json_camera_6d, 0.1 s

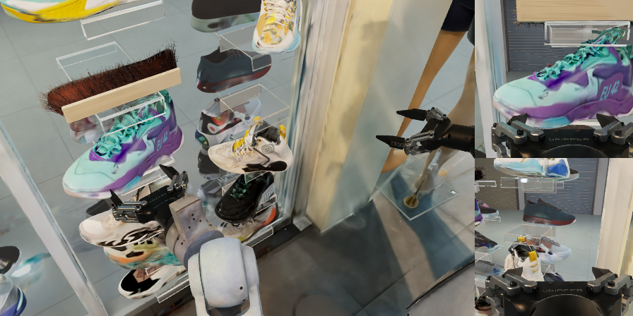R 323 -74 831, -75 -24 62, 63 -55 55, 103. L -197 36 741, -61 -43 67, 79 -44 44, 103. Camera 1294, 0 -71 -70
{"right": {"position": [0.323, -0.074, 0.831], "rotation": [-0.214, -0.799, -0.562, 0.629, -0.553, 0.546], "gripper": 0.103}, "left": {"position": [-0.197, 0.036, 0.741], "rotation": [-0.103, -0.792, -0.602, 0.786, -0.436, 0.438], "gripper": 0.103}}

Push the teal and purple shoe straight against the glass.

{"right": {"position": [0.323, -0.074, 0.831], "rotation": [-0.214, -0.799, -0.562, 0.629, -0.553, 0.546], "gripper": 0.103}, "left": {"position": [-0.212, 0.027, 0.753], "rotation": [-0.108, -0.794, -0.598, 0.771, -0.447, 0.454], "gripper": 0.103}}
